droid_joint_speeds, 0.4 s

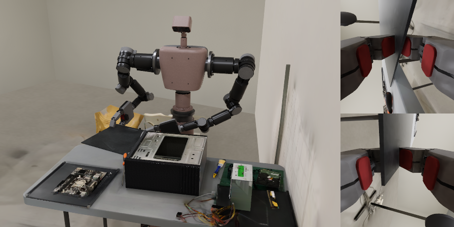R joints -140 73 22 -43 -108 111 72, 62 -497 6, 94 -21 -27, 26 -6 96, 8. L joints -68 -106 149 -60 79 -10 41, 198 -235 4, 20 -93 -31, -7 30 -95, 7. Camera 2072 432 912, -91 -23 -34, -24 97 0

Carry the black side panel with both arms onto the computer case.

[0.00, 0.00, 0.00, 0.00, 0.00, 0.00, 0.00, 0.93, 0.03, 0.03, 0.02, -0.05, 0.01, 0.01, -0.01, 0.94]
